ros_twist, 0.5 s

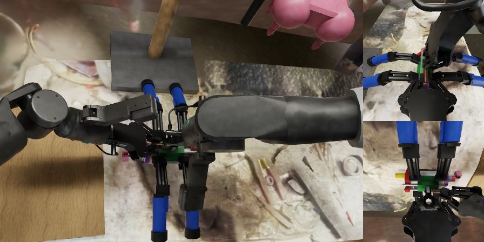R 395 3 119, 29 -3 -96, 2 100 -2, 26. L 398 43 97, -1 -87 -49, -100 1 0, 11. Camera 154 193 707, 43 -30 -85, -11 -95 28

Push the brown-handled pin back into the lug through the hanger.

right_twist: {linear: {x: 0.001, y: 0.000, z: 0.000}, angular: {x: 0.00, y: 0.00, z: 0.00}}
right_gripper: {position: 0.000}
left_twist: {linear: {x: 0.002, y: -0.006, z: 0.001}, angular: {x: -0.01, y: 0.00, z: -0.05}}
left_gripper: {position: 0.000}
